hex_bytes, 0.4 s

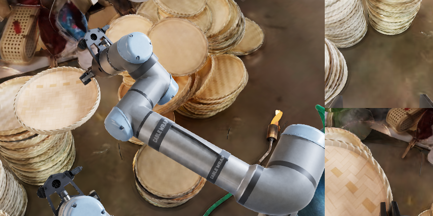R -224 912 817, -53 75 39, 62 3 78, 10. L -239 978 407, -32 86 39, 78 0 63, 88. Camera 1408, 0 80 60, 100 0 0

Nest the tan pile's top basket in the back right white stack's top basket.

A0264CBE37E372E87DFFA800800800800800800000
